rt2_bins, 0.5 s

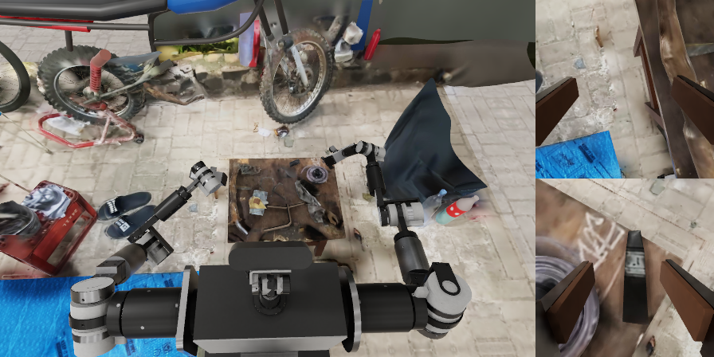R 814 -333 49, 42 29 -86, 54 -84 -2, 46. L 639 225 116, 36 -8 -93, -21 -98 0, 70. Camera -172 16 1388, 55 -2 -84, -2 -100 1

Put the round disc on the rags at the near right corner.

0 79 167 151 97 175 63 80 128 128 128 128 128 128 15
